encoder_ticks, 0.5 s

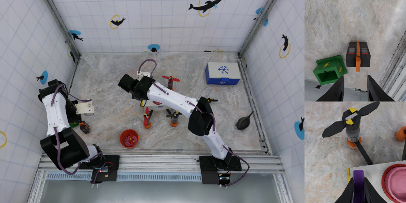R joints 59 127 122 -67 30 57, 328 77 166, 57 -3 -82, -6 -100 0, 10. L joints 28 75 64 -78 1 103, 183 399 148, 3 -2 -100, -96 -28 -2, 26. Camera -172 14 950, 49 2 -87, 1 -100 -2
2720,3491,3440,1290,2384,2699,10,2364,2905,2780,1156,2063,3217,26

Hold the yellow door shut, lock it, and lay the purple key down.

2720,3497,3444,1286,2385,2703,0,2371,2913,2778,1154,2040,3232,27
